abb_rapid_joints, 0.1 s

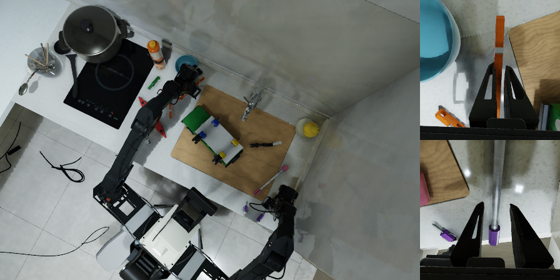R joints 12 102 -82 40 -4 13, 359 -261 29, -3 2 -100, -2 -100 -2, 27. L joints 6 118 -120 32 -6 9, 564 370 71, 49 -3 -87, -10 -99 -3, 8. Camera 237 8 1458, 12 10 -99, 65 -76 1
T_ROB_R: MoveAbsJ [12.4,102.3,-81.5,40.3,-4.1,12.9], vmax, fine, tool0;
T_ROB_R: g_MoveTo 27.4;
T_ROB_L: MoveAbsJ [6.5,117.9,-120.1,31.9,-6.1,9.3], vmax, fine, tool0;
T_ROB_L: g_MoveTo 7.8;

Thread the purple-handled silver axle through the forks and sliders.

T_ROB_R: MoveAbsJ [12.3,103.1,-80.6,38.9,-4.0,12.4], vmax, fine, tool0;
T_ROB_R: g_MoveTo 26.0;
T_ROB_L: g_MoveTo 0.0;
